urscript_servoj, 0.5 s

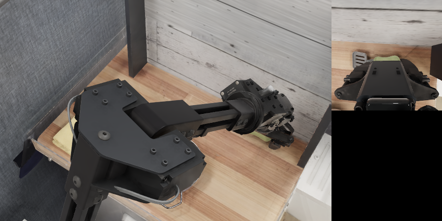R joints -15 24 15 20 33 -34, 389 -67 19, 35 8 -93, 8 -99 -6, 43. Camera 0 -150 615, 47 32 -82, 56 -83 0
servoj([-0.2552, 0.4229, 0.2662, 0.3516, 0.5847, -0.5977])
rq_move(43)

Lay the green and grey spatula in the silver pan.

servoj([-0.2612, 0.3491, 0.3870, 0.3702, 0.5518, -0.6277])
rq_move(71)
